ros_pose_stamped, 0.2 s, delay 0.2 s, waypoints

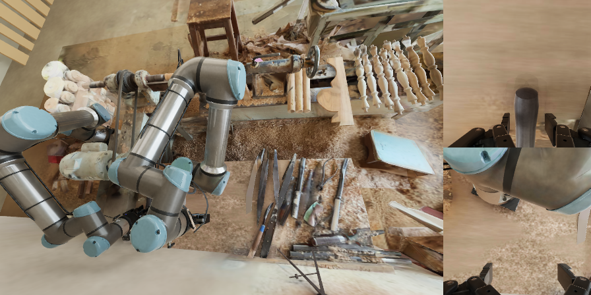R -150 -526 231, 0 0 -100, 39 -92 0, 87. L -260 -195 37, 36 15 -92, -39 92 0, 50. Camera 8 -715 900, 20 27 -94, 36 -92 -18
right_pose: {position: {x: -0.1495, y: -0.5262, z: 0.2313}, orientation: {x: 0.980, y: 0.197, z: 0.002, w: 0.000}}
right_gripper: {position: 0.0869}
left_pose: {position: {x: -0.2600, y: -0.1951, z: 0.0370}, orientation: {x: -0.194, y: 0.961, z: 0.038, w: 0.193}}
left_gripper: {position: 0.0503}

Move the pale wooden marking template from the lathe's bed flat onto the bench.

right_pose: {position: {x: -0.1355, y: -0.5401, z: 0.2553}, orientation: {x: 0.974, y: 0.227, z: 0.002, w: 0.000}}
right_gripper: {position: 0.0873}
left_pose: {position: {x: -0.2619, y: -0.1958, z: 0.0730}, orientation: {x: -0.195, y: 0.962, z: 0.036, w: 0.188}}
left_gripper: {position: 0.0499}
